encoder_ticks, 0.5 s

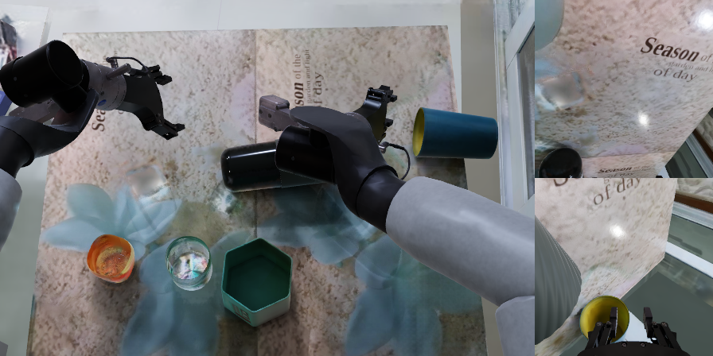R joints 87 -4 -132 -48 64 65 -1, 635 -136 90, 59 -47 -66, 71 -9 70, 31. L joints -86 28 112 -41 128 -8 52, 634 191 113, 30 -45 -85, 94 27 18, 70. Camera 121 43 1077, 38 0 -93, 0 -100 0
3039,2004,551,1497,2771,2792,2038,31,1064,2369,3328,1581,3500,1955,2636,70

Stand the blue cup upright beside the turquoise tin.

3018,1996,528,1536,2760,2781,2056,32,1064,2369,3328,1581,3500,1955,2636,71
